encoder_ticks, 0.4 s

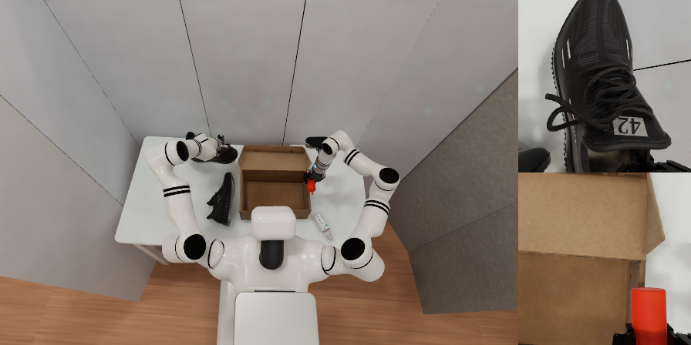R joints 72 74 39 67 -89 78 36, 403 -178 185, 3 6 -100, 10 -99 -6, 35. L joints -95 -63 26 -76 -107 11 42, 544 229 228, 56 -7 -83, 82 -11 56, 6. Camera -172 40 1329, 47 1 -88, 5 -100 2
2870,2892,2494,2810,1037,2931,2460,35,971,1333,2342,1186,826,2173,2521,6

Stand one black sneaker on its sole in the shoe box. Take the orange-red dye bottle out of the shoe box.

2815,2856,2501,2816,1042,2913,2328,29,864,1297,2375,1149,803,2214,2434,0
